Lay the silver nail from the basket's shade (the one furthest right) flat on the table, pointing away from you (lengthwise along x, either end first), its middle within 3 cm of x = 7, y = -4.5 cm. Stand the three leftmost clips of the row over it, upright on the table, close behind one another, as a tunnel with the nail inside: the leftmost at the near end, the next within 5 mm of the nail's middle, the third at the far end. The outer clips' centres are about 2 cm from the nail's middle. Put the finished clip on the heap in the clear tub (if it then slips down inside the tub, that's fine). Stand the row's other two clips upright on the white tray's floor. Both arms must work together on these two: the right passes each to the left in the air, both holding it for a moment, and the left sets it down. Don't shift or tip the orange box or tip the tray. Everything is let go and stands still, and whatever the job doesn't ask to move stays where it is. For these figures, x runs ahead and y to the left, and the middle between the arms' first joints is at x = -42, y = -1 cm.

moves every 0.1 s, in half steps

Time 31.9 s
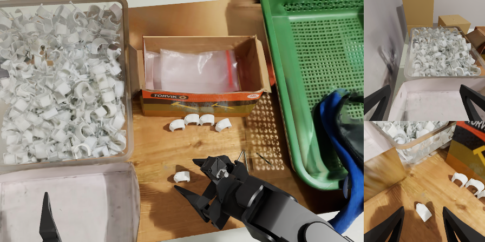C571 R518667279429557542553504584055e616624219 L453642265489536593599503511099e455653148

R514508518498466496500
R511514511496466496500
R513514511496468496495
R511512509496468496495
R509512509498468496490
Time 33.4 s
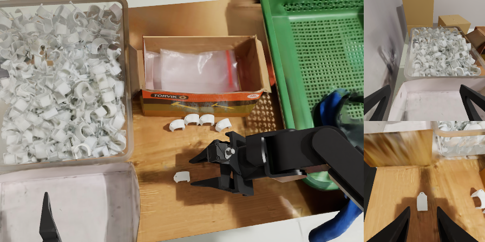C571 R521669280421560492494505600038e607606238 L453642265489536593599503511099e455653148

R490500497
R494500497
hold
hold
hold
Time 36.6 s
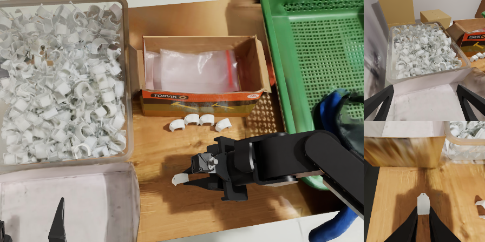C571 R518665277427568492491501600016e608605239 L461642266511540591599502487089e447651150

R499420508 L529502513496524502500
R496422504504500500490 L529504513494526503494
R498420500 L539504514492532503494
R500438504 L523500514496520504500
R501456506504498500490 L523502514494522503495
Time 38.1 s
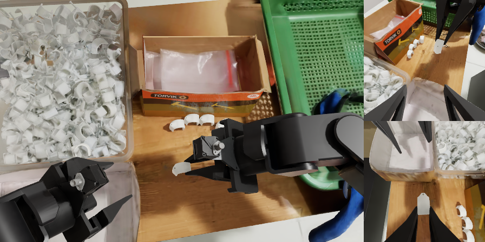C571 R517647278428569494491500600016e612598240 L493643272570558542550502414051e427635186

L536510518493536509494
R498502496 L538508518495534510492
L532506517495528508495
L533504511496522504500
L531504511496518504495
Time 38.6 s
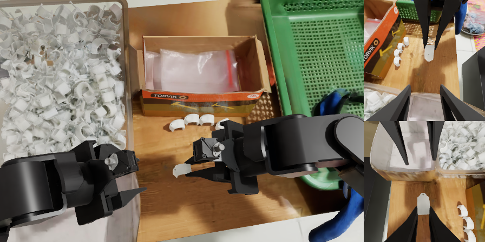C571 R517647277428569493491500600016e612598240 L500645274574564521527501404040e428627200

L525502509498516502495
L523500510498514502500
L521498508498512502500
L521498508498512502500
L521498506500512502500
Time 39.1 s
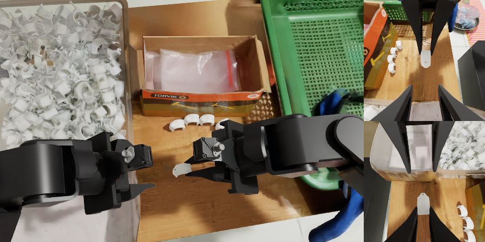C571 R517647277428569493491500600016e613599240 L503645275574566512515501401036e430624207

L521498506500512502500
L516498506500508502500
L510498505
L508496503
L508496501
L508496501
L508496501
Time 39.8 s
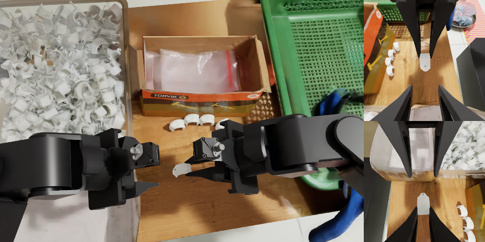C571 R517647277428569493491500600016e613599240 L505646276574567509511501401036e432622210

L508496503
L506496503
hold
hold
hold
L510502501500498500500
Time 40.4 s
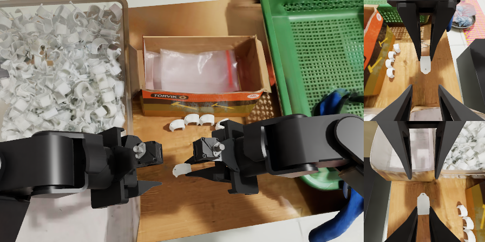C571 R517647277428569493491500600016e613599240 L506645276574567509511501401036e432622210

L518502500500496500500
L518500498
L517502496
L514502497500498500500
L519504496
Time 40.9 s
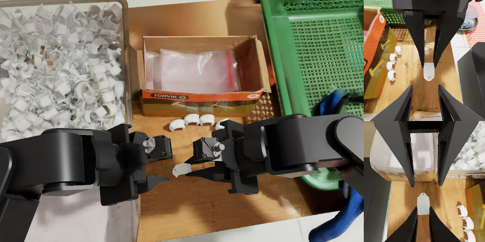C571 R517647277428569493491500600016e613599240 L509645277574566510514500401036e434623211

L519502494502498500500
L519504494
L519506490
L515510491
L507508491
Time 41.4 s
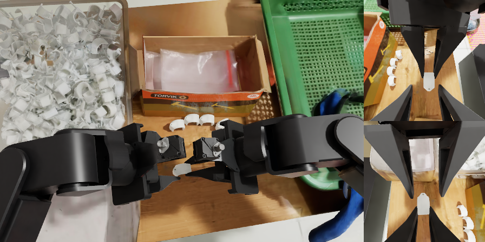C571 R517647277428569493491500600015e613599240 L513644278574567512515501401036e436624212

L503508492
L501508492
L501508492
L501508492
L501508492
L500504496500498500472
L500500498500498500472
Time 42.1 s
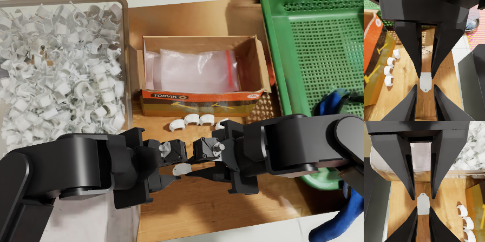C571 R517647277428569493491500600015e613599240 L513646277573567511515500401017e437624211

L500500500500500500485
hold
hold
hold
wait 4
L500498500500500498521
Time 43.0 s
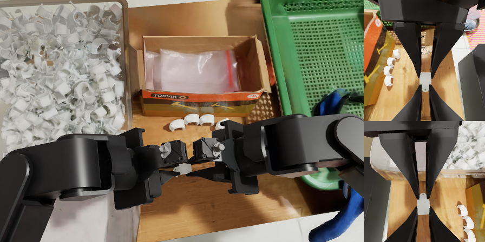C571 R517647277428569493491500600015e613599240 L513646277574567512515501401013e437625211

L500498500500500500521
L500500500500500500514
hold
hold
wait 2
L502502500
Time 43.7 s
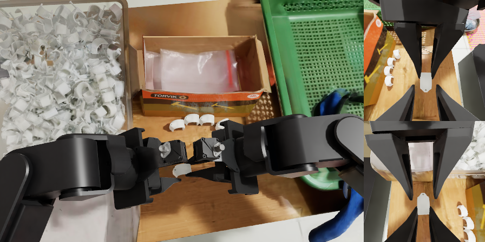C571 R517647277428569493491500600015e613599240 L513645277574567512515501401030e437625211

L502504500500500502500
L504506500
L504508498500500504500
L502506500
hold
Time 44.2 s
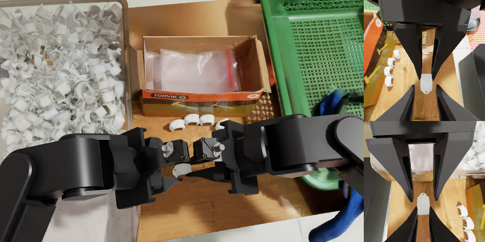C571 R517647277428569493491500600015e613599240 L514646277573567512515501401030e437625211

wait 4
L500504498
L500506498
L502504498
L502504496
L500504496498500500478
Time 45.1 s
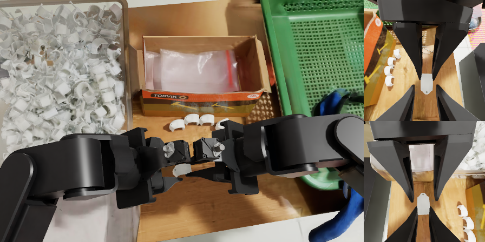C571 R517647277428569493491500600015e613599240 L514646277572568512515501401025e437625211

L500504496498500500478
L500504496498500500489
L500504498498500500494
L498504498498500500494
L500504498498500500494
hold
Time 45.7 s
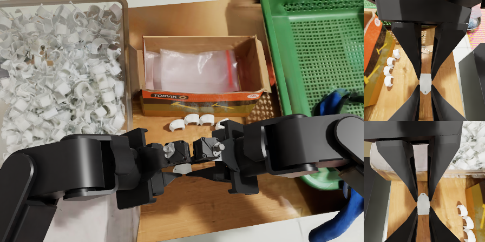C571 R517647277428569493491500600015e613599240 L514646277573568512515501401015e437625211

hold
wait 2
R500500502500500500518
R500500502500500500518
R502502502500502500515
R502502502 L500496502
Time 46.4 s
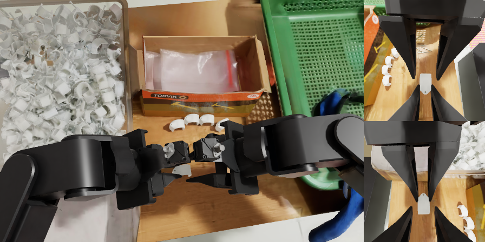C571 R517647277428569493491500600031e613599240 L514647276572568511515500401015e437625211

L500494502
L500494502
L500494502
R506500501 L490492501
R512500501 L482492500
R526500503 L456490495502494500490
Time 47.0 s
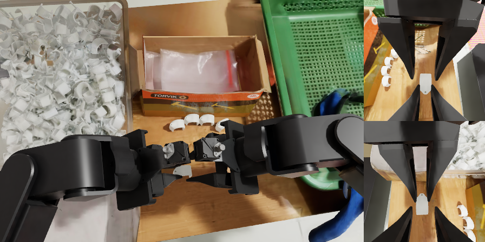C571 R518647277428569493491500600031e613598240 L513647276573568511515499401015e436625210

R540500506 L428488493502488502490
R535500508 L411490487502478502490
R524500504 L413492485502472502490
R512500501 L438490479502480500490
R512502503500506500500 L440494480502480498490
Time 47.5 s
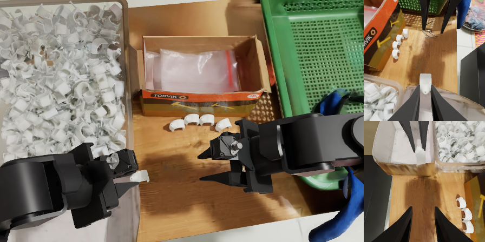C571 R523647278428569494492500600031e616598238 L496646273569569523533499405015e426627198

R512504505500510500500 L431500485504474498490
R510504501500508502500 L443506486502480502490
R510508503500516502500 L463530488502486502490
R511508509502528502500 L478546496504488500490
R512510499500520502500 L485548490498490500490
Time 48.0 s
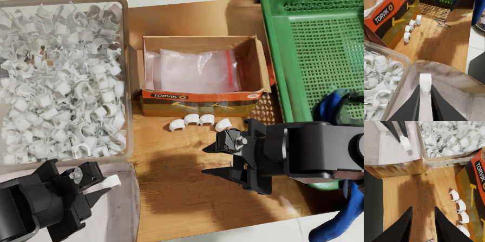C571 R524649281427568506507500600031e620601235 L486653271564569534546501411015e422630187

R511510495500520502506 L493554493498492500490
R509508509502530502506 L495558506502492498490
R508504499502520502500 L498550500496494496490
R510508497500522502500 L496548496494498499490
R509506509502532502500 L496542502
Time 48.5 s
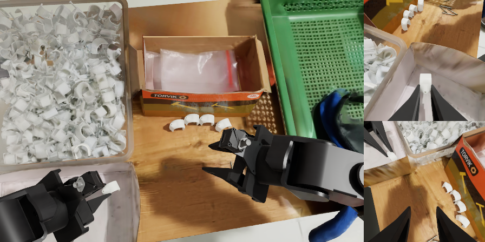C571 R526651284430567524532499595036e623606229 L485664271563568537550501413015e424634184

R512508501502536502500 L498548502
R509510495502536502500 L502548498
R503504494504534504500 L502536496
R502502496504534504500 L500524496
R500504498502534504500 L502514496
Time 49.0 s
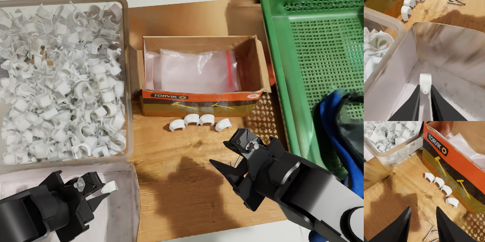C571 R531654286443566550564497577036e624615222 L484671272563568538551501414015e425635184

R492504495502532504500e475552471 L502510496
R496510504502532504500e469554473 L504508496
R505520513501536508500 L504508496
R519530526502538504500 L504506496
R525538533502538502500 L504506496
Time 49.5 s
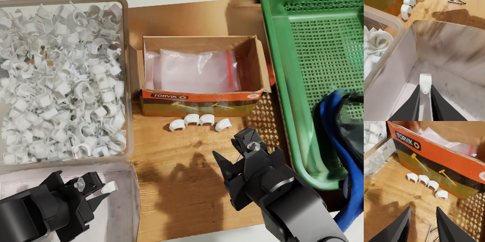C571 R534657290460562568585497553036e618625216 L484671272563568538551501414015e425635184

R526542537500534500500 L504504496
R527546533498530500500 L502504498
R525538527498526498500
R516536520498518498500
R507534515498510500500
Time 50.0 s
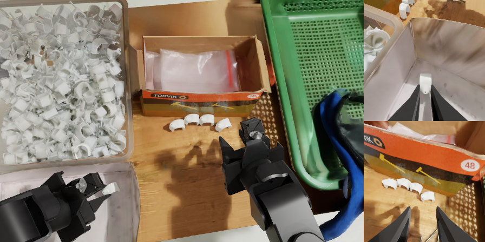C571 R538663297474560575594496535036e611630215 L484672271563568537550501414015e426635184

R509532515498508500500
R509530513496508498500
R507526511496508498500
R503520508498506500500
R503518508
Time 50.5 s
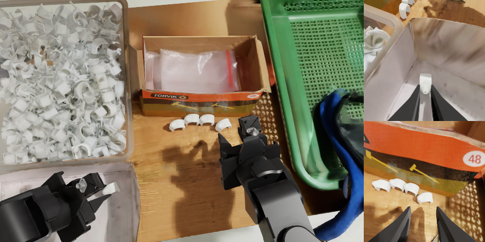C571 R539667299477560576595497531036e609631216 L484672271563568537550501414015e426635184

R503522510
R503522508
R502516504
R502510504
R502508504
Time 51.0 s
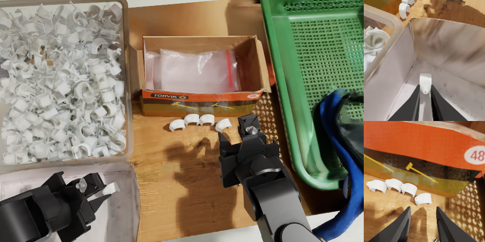C571 R539669300478560577595496530036e608632216 L484672271563568537550501414015e426635184

R502508502
R502508502
R502504502
hold
hold
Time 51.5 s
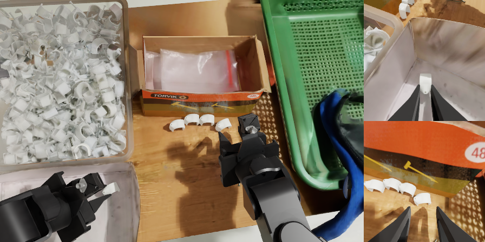C571 R539670300479561576595496530036e608632216 L484672271563568537550501414015e426635184

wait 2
R497508506504494504500 L500502500
R495514512509488507500 L500504500
R507520513510492505500 L500504500500498500519
R511524509506494505500 L500502500500498500519
R512522505502496502500 L500502498500500500516
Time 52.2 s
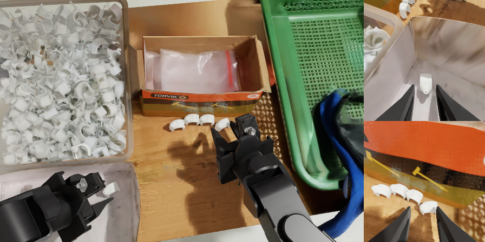C571 R536671303468553578592500538036e608632215 L485672271563568537551501414031e426635184

R512518503502498500500
R510512501 L498494498498498500500
R510510499 L496486496
R510508497 L496460496496498500500
R510506497 L494440495496498502500
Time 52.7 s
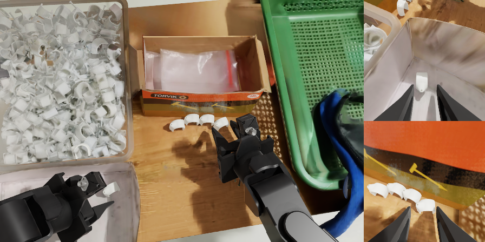C571 R536672303467552579592500539036e608632215 L485670270562571534551496414032e426635184

R508506497 L496420504504504500500
R508506497 L495410510508508499500
R508504499 L486420515508506503500
R508502501 L490426517510506501500
R506500501 L497438510508506501500
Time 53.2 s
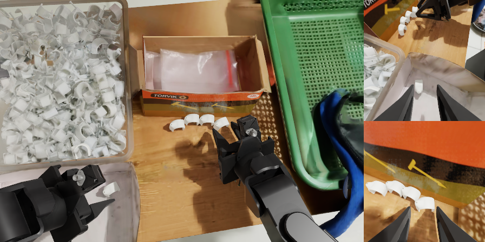C571 R537673303467553578592500539036e608632215 L486656269565570531547496412032e424632186

L493448507508506501500
L493452509508506501500
L493462507506504503500
L493466507506504501500
L496472504
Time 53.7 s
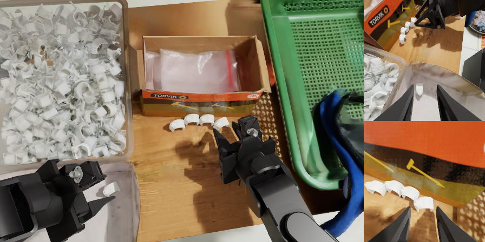C571 R537673303467553578592500539036e608632215 L487649270567568530543497410032e422630189

L491474507
L493472505504504502500
L493468507506504503500
L491468507506502503500
L492476503
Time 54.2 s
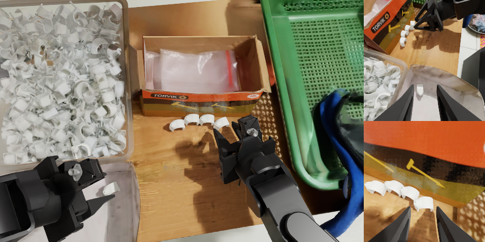C571 R537673303467553578592500539036e608632215 L487646270567568529542498409032e422629190

L492482503
L491486505
L491486505
L491486505
L494488503
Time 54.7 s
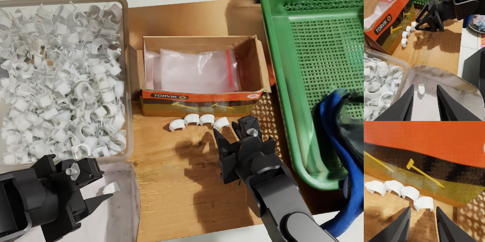C571 R537673303467553578592500539036e608632215 L487644270567568530542500409032e421628190

L498494502
hold
hold
R500502502502498500500
R497502506504498502500
R499506510504496502500
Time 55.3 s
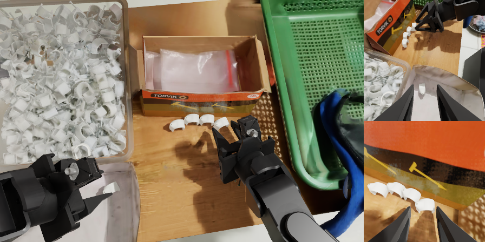C571 R536673303465550579591500541036e608632215 L486644271567568530541500409032e421628190

R501510512504496502500
R503508514504498500500
R501506512504500500500
R499502510
R497500506
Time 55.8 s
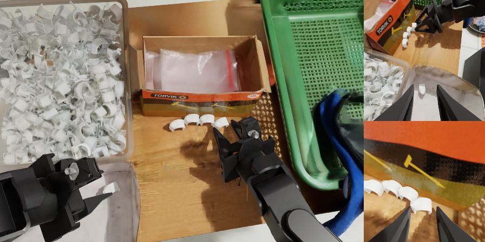C571 R538675305464548580591500542036e608632215 L486644271567568530541500409032e421628191

R495496506
R495496506
R495496506
R497496506
R496496504
R496496502
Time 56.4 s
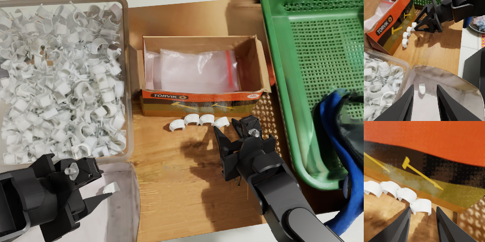C571 R538674305464548580591499542036e608632215 L486644271566568530541500409032e421628190

R496498502500498502482
R496498500500498502482
R500500502500500500489
R500500500500500500492
R498500500500500500492
R498500500500500500492
R501494494
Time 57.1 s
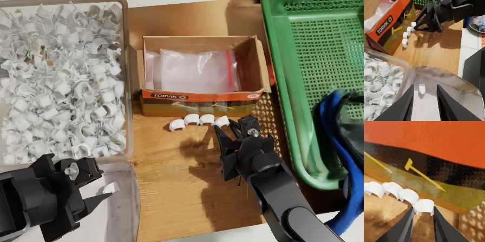C571 R537674305463548580591500542027e608632215 L486644271566568530541500409032e421628190

R503486488498502498490
R501472474498506496490
R494456463500508496490
R465458450502510502490
R445464448503514506490
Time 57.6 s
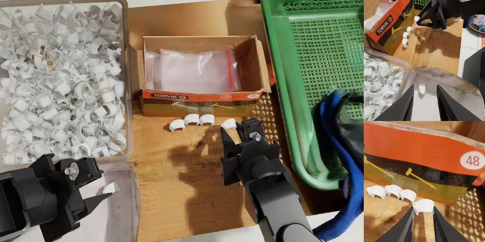C571 R539668301476550583595496530027e607634213 L486644271566568530541500409032e421628190

R436480453501508506490
R417488449501504508490
R436494459503512506490
R436502457501510506490
R453506467
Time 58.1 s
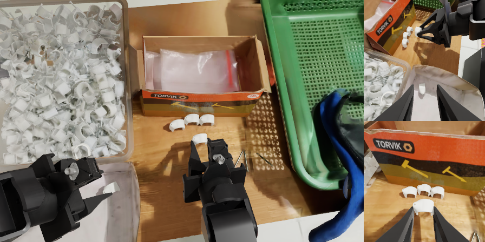C571 R523665293482547586598500521027e594640211 L486644271566568530541500409032e421628190

R470512475500504502490
R482512482502508502490e468518479
R470518475500506502490
R472522475498506504490
R487516487
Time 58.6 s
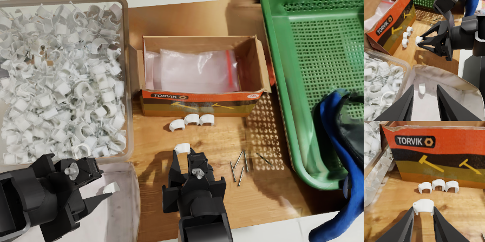C571 R517666289485545588599502516027e586644208 L486644271566568530541500409032e421628190

R493516489498504498490
R495514489
R491514487498502500490
R491516487500504500490
R488516485
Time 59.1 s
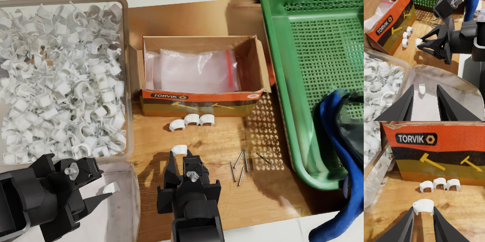C571 R515667289488544589599502513027e583644207 L486644271566568530541500409032e421628190

R490516485
R497512490
R501510492
R501510492
R501508492
R501508492
R501508494
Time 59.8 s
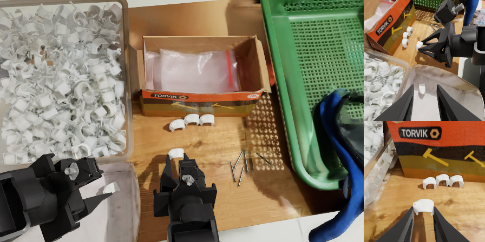C571 R514668287488545589599502512027e582645206 L486644271566568530541500409032e421628190

R500506496
hold
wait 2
R500510500
R500518500496500498490
R502524498494500497490
